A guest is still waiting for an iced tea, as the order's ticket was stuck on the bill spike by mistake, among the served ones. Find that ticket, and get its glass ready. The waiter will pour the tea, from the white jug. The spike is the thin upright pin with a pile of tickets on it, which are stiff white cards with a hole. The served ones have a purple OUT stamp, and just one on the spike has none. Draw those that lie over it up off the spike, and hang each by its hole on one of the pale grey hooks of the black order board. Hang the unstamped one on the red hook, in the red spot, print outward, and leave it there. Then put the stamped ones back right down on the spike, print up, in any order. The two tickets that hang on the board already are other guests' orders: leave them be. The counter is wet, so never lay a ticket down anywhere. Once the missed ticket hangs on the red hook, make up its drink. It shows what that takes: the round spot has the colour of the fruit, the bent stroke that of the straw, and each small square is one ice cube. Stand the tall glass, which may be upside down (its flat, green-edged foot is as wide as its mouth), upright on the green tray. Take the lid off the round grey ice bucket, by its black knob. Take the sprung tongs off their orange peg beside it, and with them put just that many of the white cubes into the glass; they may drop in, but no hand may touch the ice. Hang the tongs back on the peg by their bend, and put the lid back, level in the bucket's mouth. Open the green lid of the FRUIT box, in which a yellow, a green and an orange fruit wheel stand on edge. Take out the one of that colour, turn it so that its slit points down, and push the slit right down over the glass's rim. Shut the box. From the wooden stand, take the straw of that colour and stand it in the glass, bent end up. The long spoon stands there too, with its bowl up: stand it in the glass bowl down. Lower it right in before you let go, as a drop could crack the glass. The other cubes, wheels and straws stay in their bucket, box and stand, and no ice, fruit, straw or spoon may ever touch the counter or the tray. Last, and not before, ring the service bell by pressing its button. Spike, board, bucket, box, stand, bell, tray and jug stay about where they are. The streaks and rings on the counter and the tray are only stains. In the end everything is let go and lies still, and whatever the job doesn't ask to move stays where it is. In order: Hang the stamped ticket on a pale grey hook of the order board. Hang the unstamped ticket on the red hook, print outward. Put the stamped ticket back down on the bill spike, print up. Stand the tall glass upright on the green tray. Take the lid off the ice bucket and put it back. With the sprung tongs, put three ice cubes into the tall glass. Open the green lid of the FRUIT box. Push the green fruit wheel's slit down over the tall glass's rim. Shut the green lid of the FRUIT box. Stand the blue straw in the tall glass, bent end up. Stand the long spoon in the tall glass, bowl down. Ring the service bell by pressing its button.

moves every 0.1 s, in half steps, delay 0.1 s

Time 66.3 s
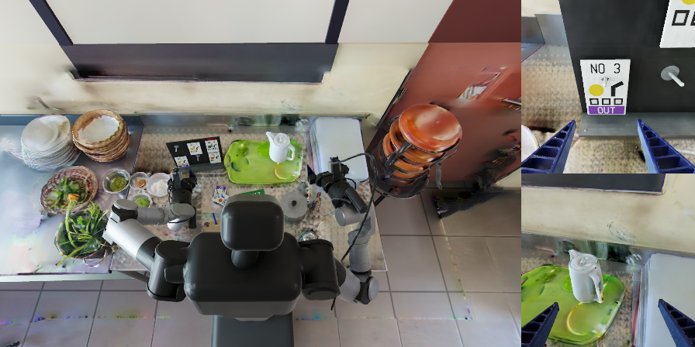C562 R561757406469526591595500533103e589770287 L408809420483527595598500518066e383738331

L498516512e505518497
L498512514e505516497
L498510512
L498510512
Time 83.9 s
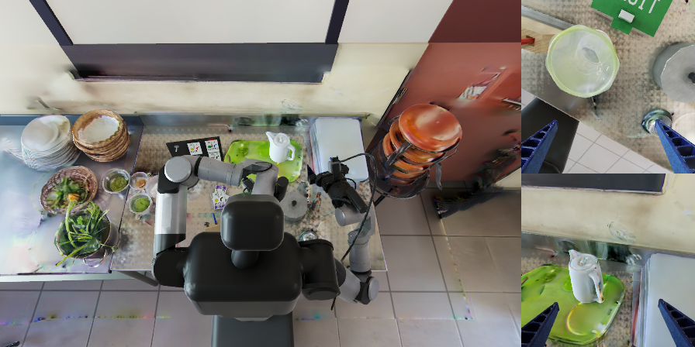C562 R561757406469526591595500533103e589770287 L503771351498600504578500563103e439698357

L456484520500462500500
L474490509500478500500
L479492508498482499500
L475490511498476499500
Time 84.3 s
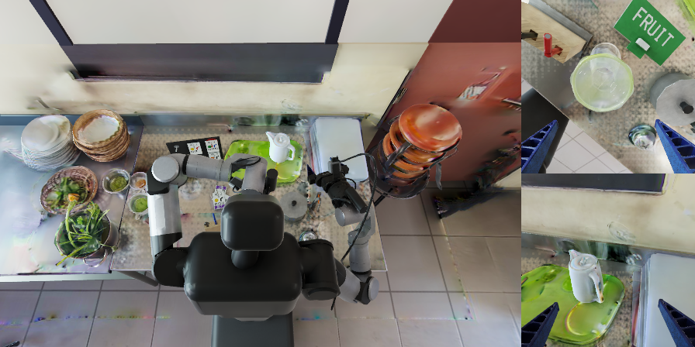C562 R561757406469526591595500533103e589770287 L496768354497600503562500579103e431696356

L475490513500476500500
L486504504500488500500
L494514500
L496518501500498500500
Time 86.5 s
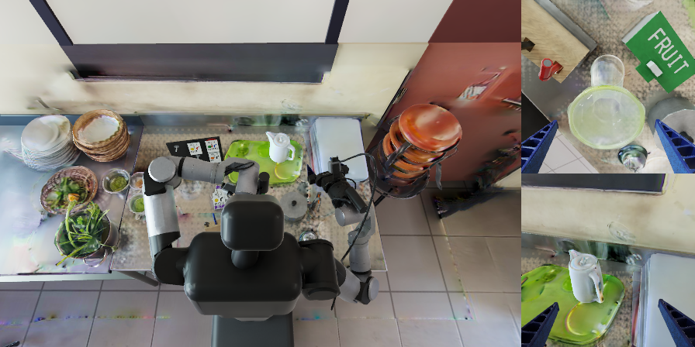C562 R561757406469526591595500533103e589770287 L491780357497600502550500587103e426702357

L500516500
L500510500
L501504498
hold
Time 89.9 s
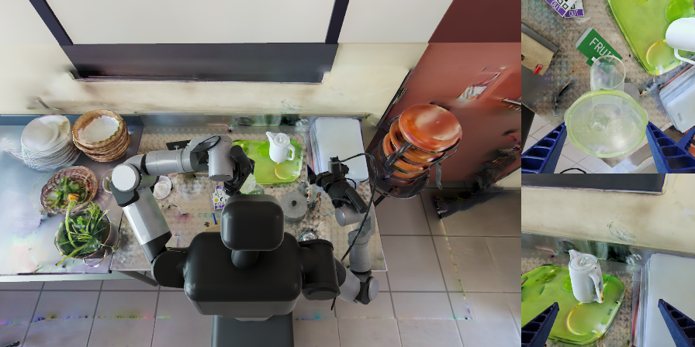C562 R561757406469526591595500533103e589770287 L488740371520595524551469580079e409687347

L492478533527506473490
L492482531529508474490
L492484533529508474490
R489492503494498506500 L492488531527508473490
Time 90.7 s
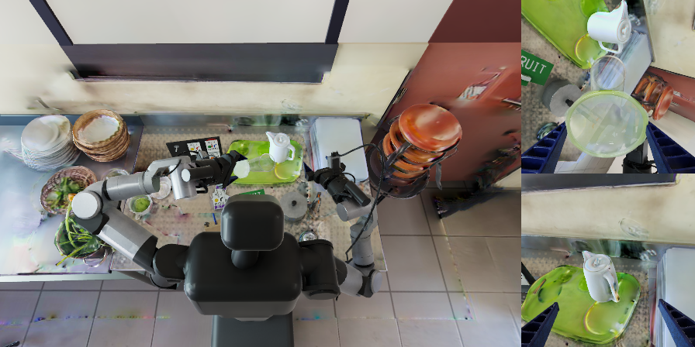C562 R556754407461531587592514536103e592767294 L484735385555564554537424553079e381698329

R455466515479488527495 L490496530527506473490
R453468515476488528500 L490496530527506473490
R455468515476488528500 L488500530527506475490
R453468515477488526500 L488500530527506475490
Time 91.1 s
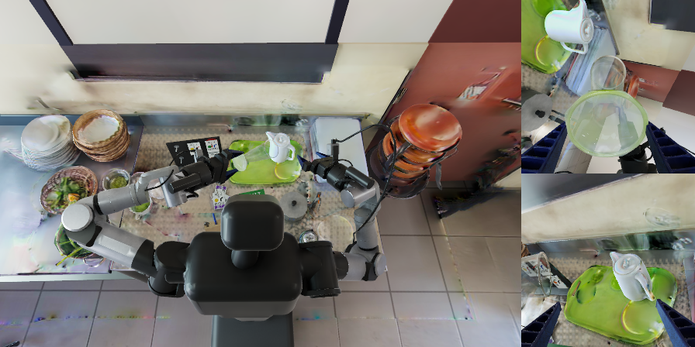C562 R546747409447535577583539539099e596761308 L483734391568539561522409534079e374704320

R455468515476488528500 L488500530526506472490
R453468515476488528500 L490498532526508472490
R455468515476488528500 L487498536527506473490
R454468513476488528500 L485496539527504473490
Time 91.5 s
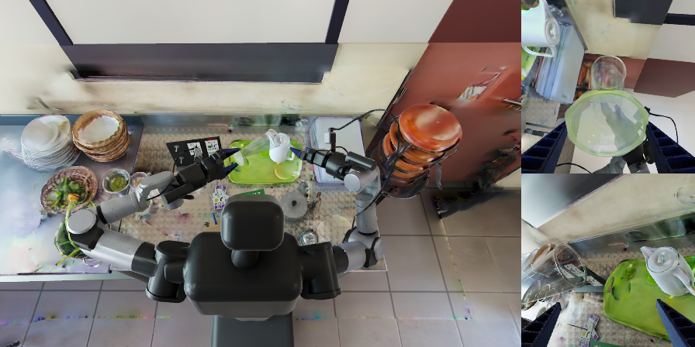C562 R537741412434535566570561538099e595756320 L481734397577514562506401514079e371719317

R455468515476488528500 L483498539526504472490
R453468515476488528500 L483498541528506471490
R453468515476488528500 L482498543528506471490
R451468514476488528500 L481504546527504473490
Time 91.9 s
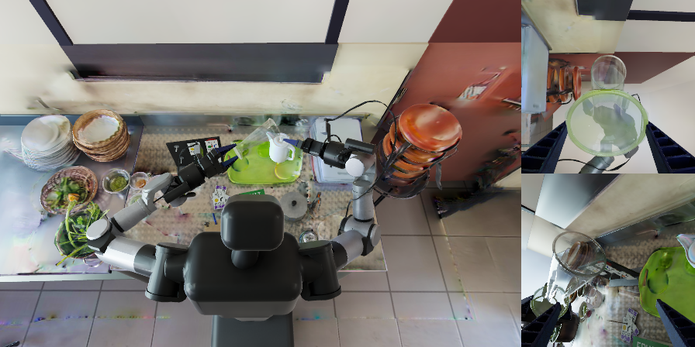C562 R527734415422530554552580531099e591752331 L479734404580486558486401495079e376742317

R451468514476488528500 L480506548527504475490
R451474514479490525500 L483514541513502485490
R455482515484492518500 L488514532
R462488513489492515500 L494510519
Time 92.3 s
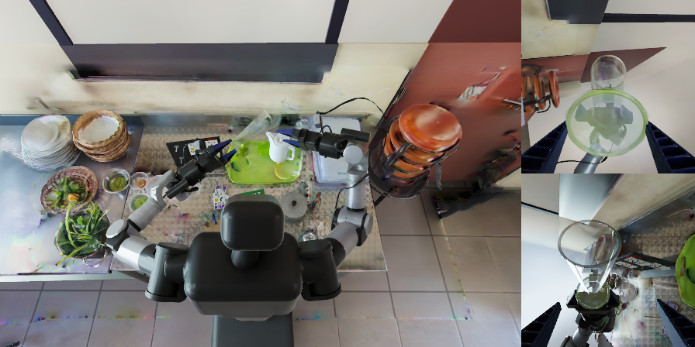C562 R518728417413522544534592521099e585750339 L476737412578468553473405483079e384754321

R474490510493496510500 L498504512
R478498510496498505500 L498496506
R481500508 L500490500
R483504507 L501490498
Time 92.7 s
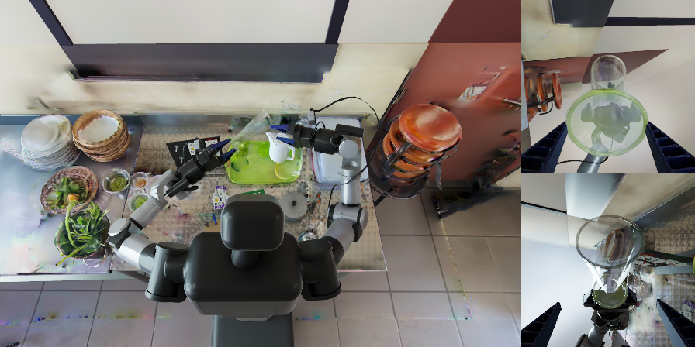C562 R512727419410519540528594518099e581749342 L475739414578468554474405483079e385754322

R486502506 L501490498
R486502506 L501490498
R486502506497500501500 L501490498
R487502506 L500490500
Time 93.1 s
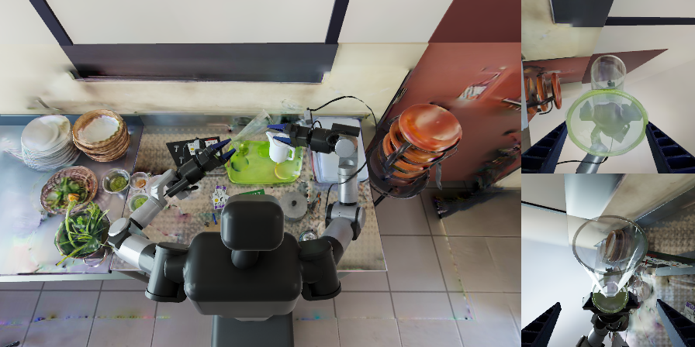C562 R509727420410519540528594518099e580749343 L475739414578468553474405483079e385754322

R490502505 L500490500
R494500505 L500490500
L501490498
L501490498
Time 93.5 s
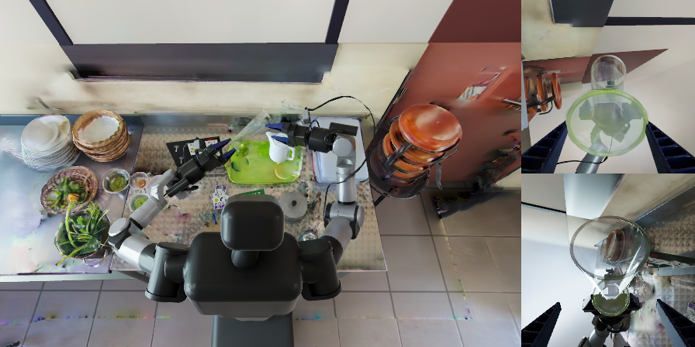C562 R508727421410519540527595517099e579749344 L475739414578468553474405483079e385754322

L501490498
L500490500
L500490500
L500492500
L500492500
L500492500
L498494499
L498496499
R482506509
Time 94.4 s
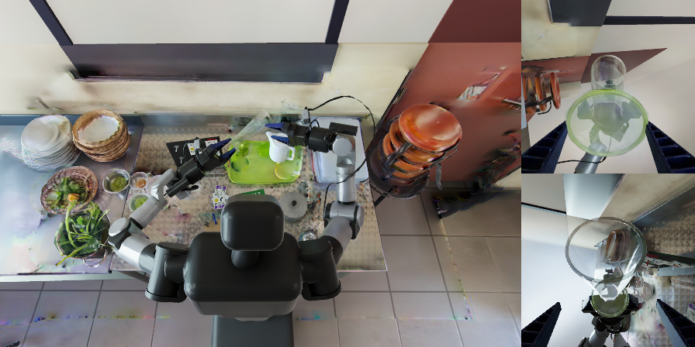C562 R508727421410519540527595517099e578749344 L475739414578468553473405482079e385754322

R465512518
R457512518
R464508514
R471506512
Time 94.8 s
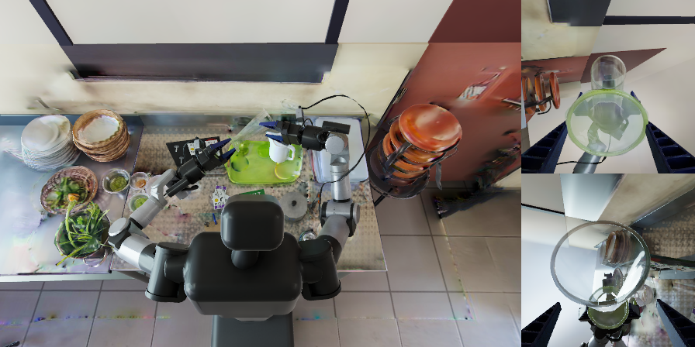C562 R501729424410519540527595517099e575749346 L475738414578468553473405482079e385754322

R478506510
R487504506
R490502505
R490502505
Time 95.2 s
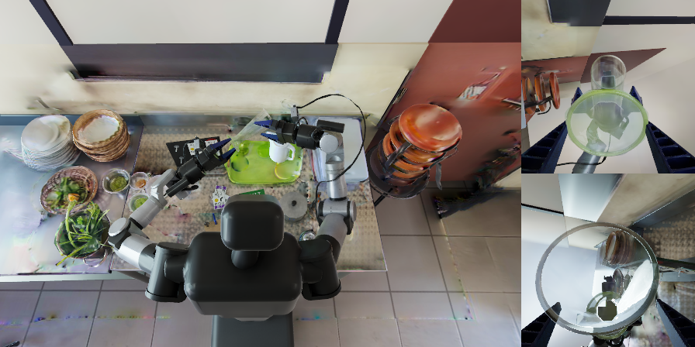C562 R497730426410519540527595517099e572749348 L475738414578467553473405482079e385754322

R486502504
R488502505
R488502505
R487502506
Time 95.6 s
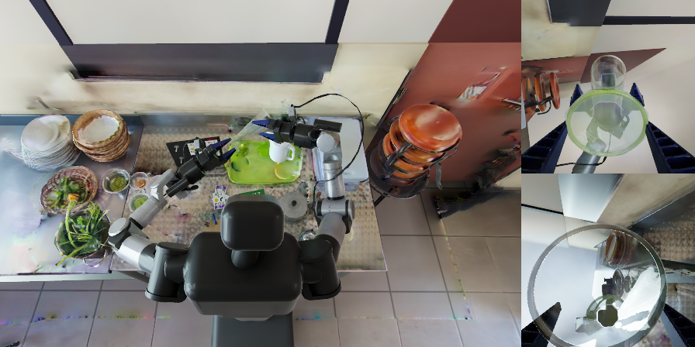C562 R495731427410519540527595517099e571749348 L475738414578467553473405482079e385754322

R491502503
R497502501499498502460
R500500500499500502460
R501500498500500500460
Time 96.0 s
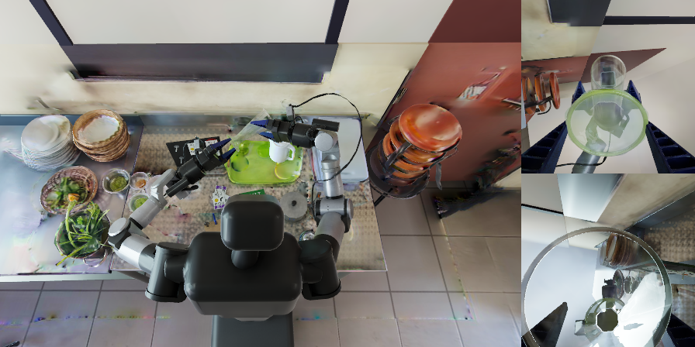C562 R493731428410518540527595517075e570749349 L475738414578467553473405482079e385754322

R503500499500500500464
R504504499500500500471
R503504499500500500471
R502504501499500497471
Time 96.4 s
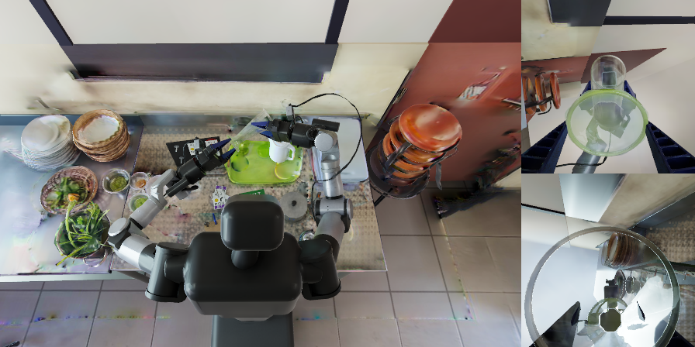C562 R493730428410518540526595517059e570749349 L475739414578468553473405482079e385754322

R502504501
R504504499
R504504499
R504504499
R504504499
R504504499
R504506499
R502504501
R502504501 L500498500499500502525
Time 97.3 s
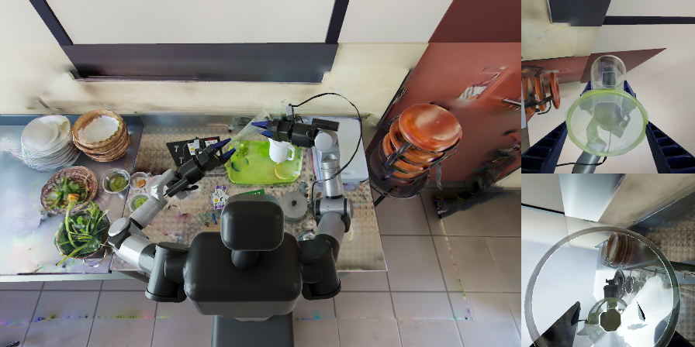C562 R493730428410518539526595517059e570749349 L475738414578468553473405482079e385754322

R502504501 L500498500499500502525
R503504499 L502502501500498500519
L501508503
R500496500 L500510500
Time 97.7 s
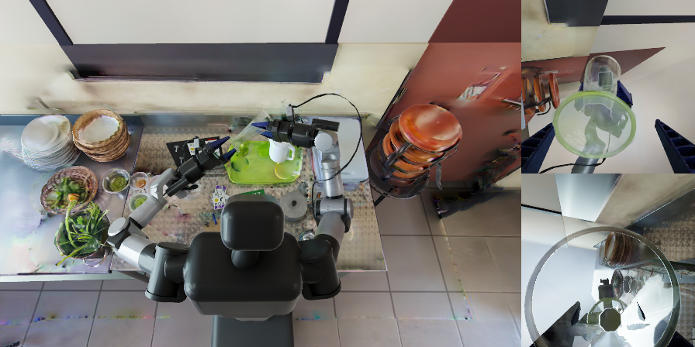C562 R493732428410519540527595516059e570749349 L475737414578467553473406481103e385754322

R500494500 L500508500
R500494500 L500510500
R500494500 L499510502
R500494500 L499510502
R500494500 L499510502
R500496500 L499510502
L500510500
L500510500
L500508500
L502506501
L502506501
L500506500
L500506500
L502506501
L502506501
L500508500
L500508500
L500508500
L502508501
L502508501
L501508498
L501508498
L502508501
L502506501
L500506500
L500506500
L502506501
R521494513 L488512490
R540488525503500499490 L476518482
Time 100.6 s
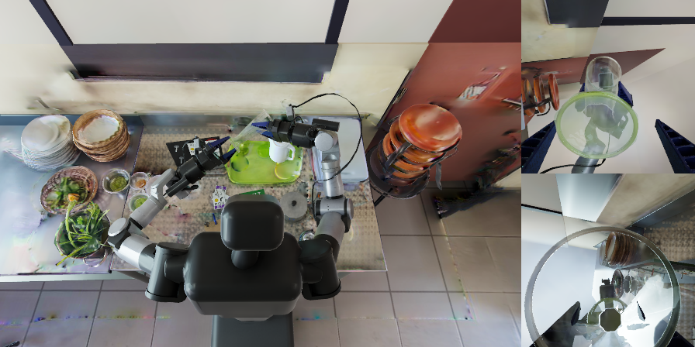C562 R494731428410519539527595517059e570749349 L475737414578467553473406481103e385754322

R534510524511500487490 L469522478498502506500
R515536511517498474490 L471520478499506510500
R498556499519498466490 L477522480502508513492
R492556493521498467490 L483526482503510518492
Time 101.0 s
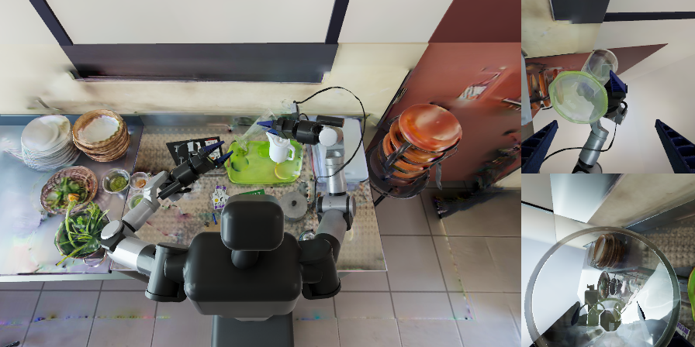C562 R499735432413526541538589525059e571746350 L469740410581470551476405481102e381750319

R487558489521498467490 L495520488502512521488
R488558492521498467490 L504514495503512524492
R486556491521498467490 L509514499505514523482
R486558491521498467490 L507514498503514522485
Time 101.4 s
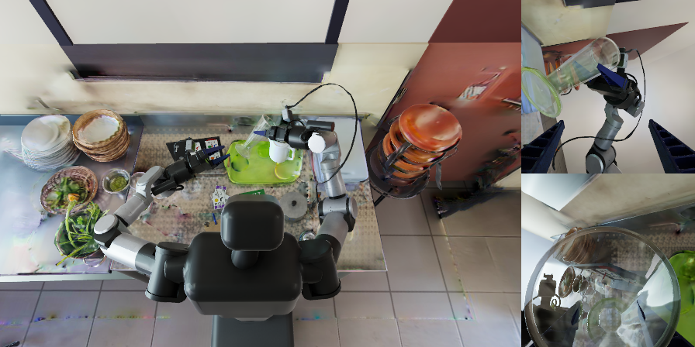C562 R497746430420539545557573538059e573748348 L469742407589481542488403480087e378742321

R486558491521498467490 L506514500503512524492
R488558492520498469490 L507514498505512525500
R488556490522496469490 L509514499505514525500
R488558490523496467490 L506514500503514524500
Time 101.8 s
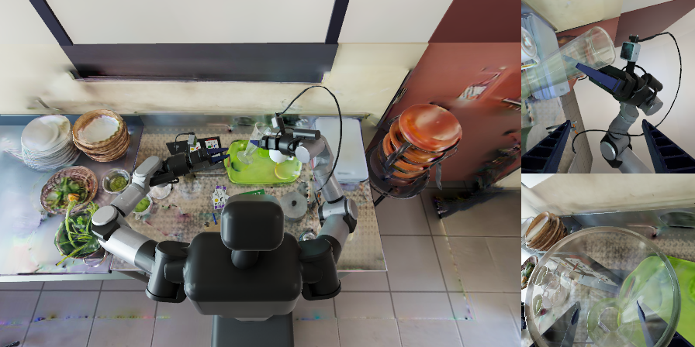C562 R494757429429549551571551549059e573751346 L471744407594494533502403477076e378734327

R488558492521498467490 L506512500503512524487
R486558491521498467490 L506512500505512523487
R485556489521498467490 L506512500505514523482
R485556489520498469490 L504512499503512522488
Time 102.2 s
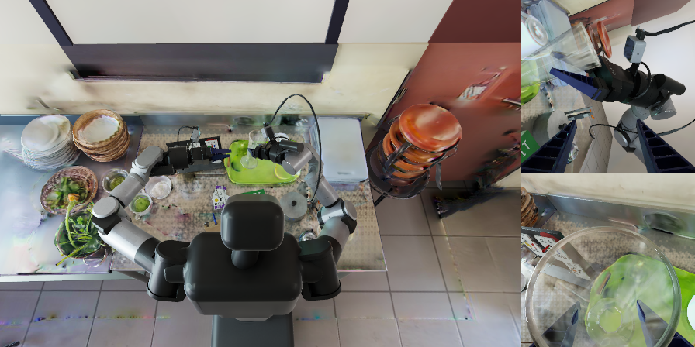C562 R493769428441555559579525556059e573754344 L472746406597509523515405473062e380728332

R486560491517498474490 L504510499503510518487
R490558493512498481490 L502510501502506513493
R495550494509498486490 L501510503501504511500
R497540497506498489490 L502510501499504508500
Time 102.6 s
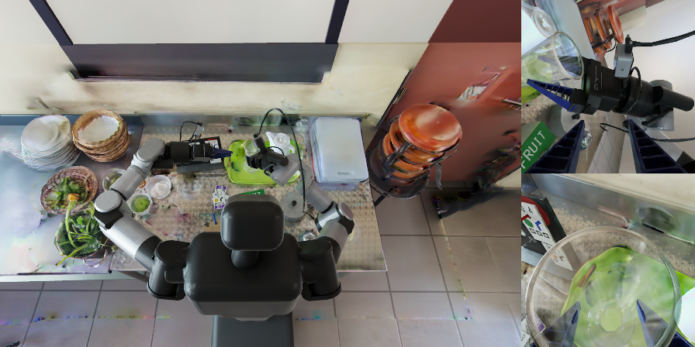C562 R490780427450557565581505558059e571758342 L473747406597520517524408469047e382724335

R499524497504500493490 L502508501
R500520500 L500508500499502504500
R500518500 L500508500500502506500
R500520500 L500508500
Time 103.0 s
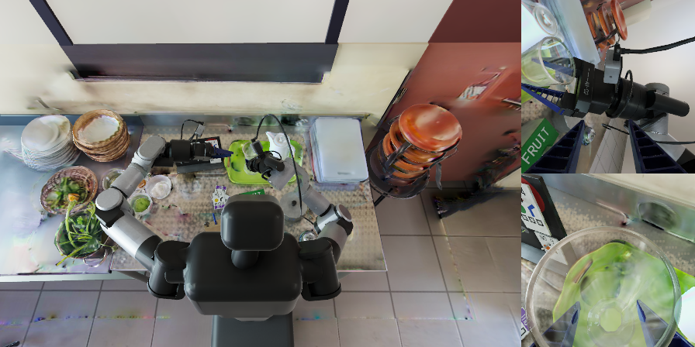C562 R490785426451557566581501559059e570760341 L473747406596523515526409469047e383722337

R503518503 L500508500
R503518503 L500508500499502504500
R502516501 L500508500
R502516501 L500508500501502504500
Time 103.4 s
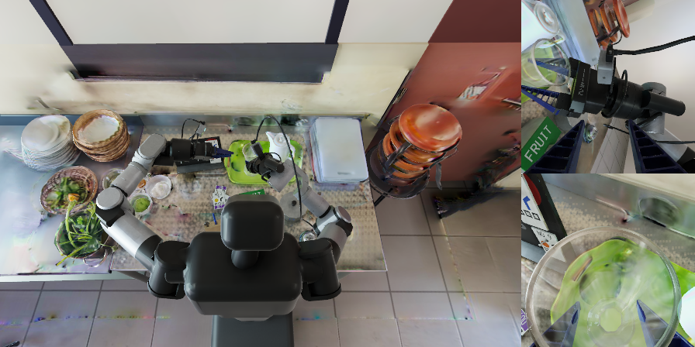C562 R490788426451557566581501559059e570761340 L474747406596524514528409468047e384722337

R502514501 L498510499
R504510501 L499506502
R502504501 L499508502
L500508500
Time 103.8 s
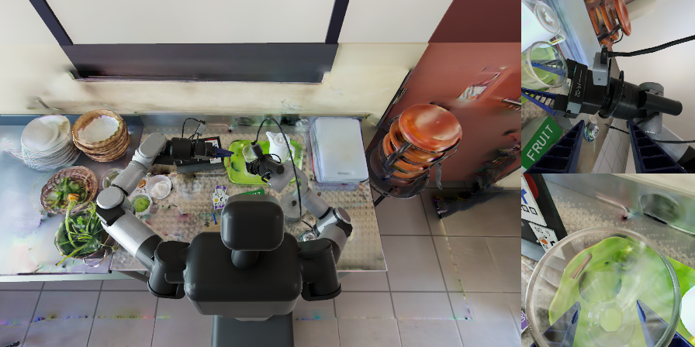C562 R490790426451558566581501559059e570762339 L474747406596526513529410467047e384721338

L498508499
L498508499
L498508499
L498508499
L498508499
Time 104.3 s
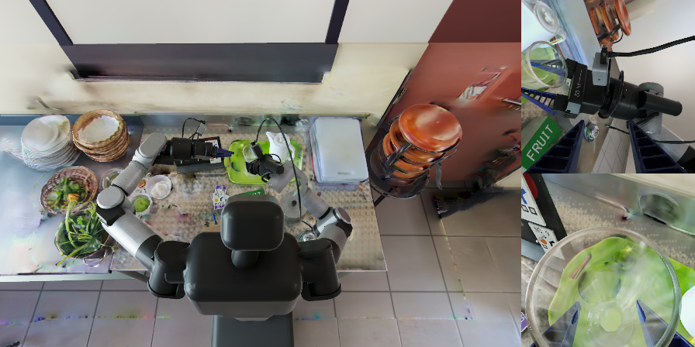C562 R490790426452558566581501559059e570762339 L474747406596526513529410467047e384721338

L498508499
L498508499
L497506501
hold
hold
